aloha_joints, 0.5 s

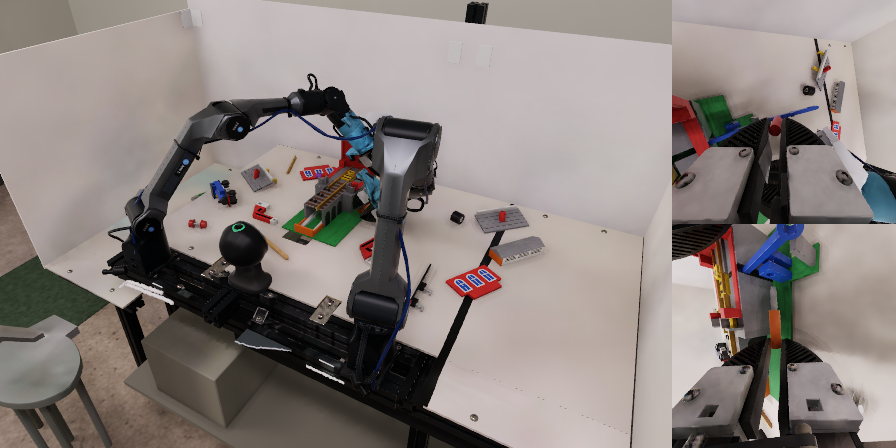R joints 8 107 -55 74 41 -41, 367 -69 183, 27 68 -68, -1 -70 -71, 13. L joints -31 134 -123 -32 55 -5, 461 -102 251, 22 -63 -75, -29 -77 56, 12. Camera -543 -509 840, 71 40 -57, 49 -87 0
[-0.541, 2.337, -2.150, -0.565, 0.964, -0.081, 0.13, 0.140, 1.868, -0.962, 1.291, 0.712, -0.724, 0.14]

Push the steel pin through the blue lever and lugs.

[-0.537, 2.309, -2.098, -0.581, 0.926, -0.056, 0.00, 0.140, 1.868, -0.962, 1.291, 0.712, -0.724, 0.00]
